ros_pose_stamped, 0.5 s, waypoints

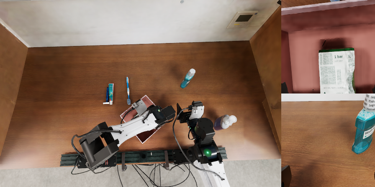R 246 -215 177, 92 12 -37, 11 -99 -5, 79. L 208 13 100, 32 31 -90, 55 -83 -9, 82. Camera 33 17 911, 36 -1 -93, -4 -100 0
right_pose: {position: {x: 0.2464, y: -0.2150, z: 0.1770}, orientation: {x: -0.826, y: -0.034, z: -0.560, w: 0.051}}
right_gripper: {position: 0.0794}
left_pose: {position: {x: 0.2080, y: 0.0134, z: 0.1002}, orientation: {x: -0.935, y: -0.270, z: -0.201, w: 0.107}}
left_gripper: {position: 0.0817}

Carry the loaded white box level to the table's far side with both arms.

right_pose: {position: {x: 0.2472, y: -0.1410, z: 0.1652}, orientation: {x: -0.898, y: -0.216, z: -0.375, w: 0.072}}
right_gripper: {position: 0.0595}
left_pose: {position: {x: 0.1631, y: 0.0793, z: 0.1469}, orientation: {x: -0.930, y: -0.320, z: -0.170, w: 0.068}}
left_gripper: {position: 0.0484}
